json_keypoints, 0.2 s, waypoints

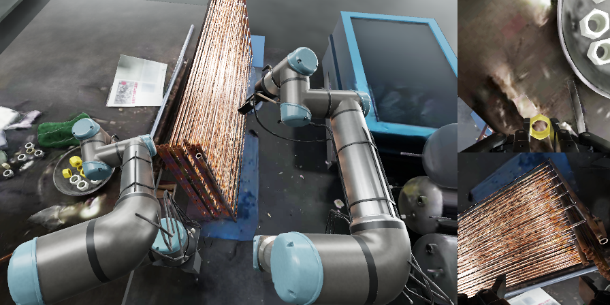R 457 31 361, 26 43 -87, -86 50 -1, 87. L 276 505 99, 10 -9 -99, 67 75 0, 26. Camera -164 45 1037, 51 4 -86, 11 -99 2
{"right": {"points": [426.5, -20.6, 464.4, 503.5, 4.0, 360.8, 410.7, 58.0, 360.2]}, "left": {"points": [263.5, 515.4, 218.2, 290.9, 522.1, 99.4, 260.2, 487.8, 99.3]}}

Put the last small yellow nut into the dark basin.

{"right": {"points": [426.5, -20.7, 464.5, 503.6, 4.0, 361.0, 410.7, 57.9, 360.3]}, "left": {"points": [253.2, 627.5, 223.3, 272.1, 624.4, 104.4, 258.8, 609.4, 104.4]}}
